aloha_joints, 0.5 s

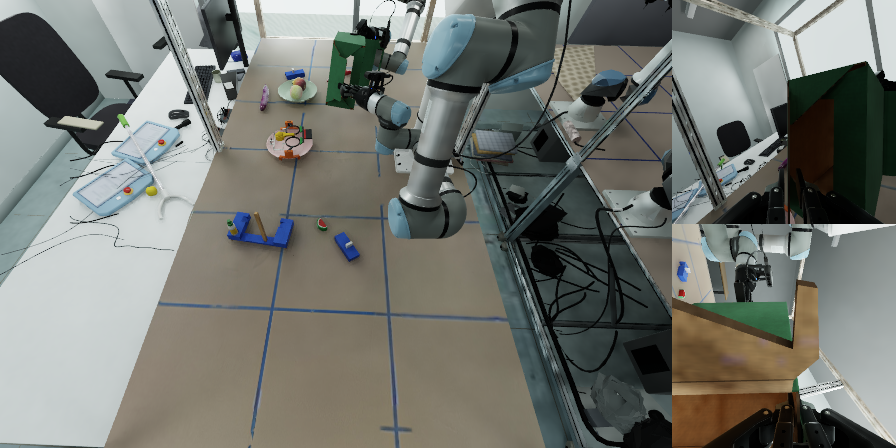R joints 18 -97 106 50 65 -83, 347 -311 400, 54 77 33, -13 -30 94, 4. L joints -12 -115 -107 -171 -56 3, 388 7 349, 67 -74 -10, -73 -62 -29, 18. Camera 388 1115 996, 1 -56 -83, -100 -3 1
[-0.207, -2.011, -1.863, -2.979, -0.985, 0.061, 0.20, 0.309, -1.702, 1.851, 0.873, 1.128, -1.446, 0.05]

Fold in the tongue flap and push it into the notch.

[-0.151, -1.925, -1.942, -3.009, -0.938, 0.099, 0.20, 0.309, -1.702, 1.851, 0.873, 1.128, -1.446, 0.00]
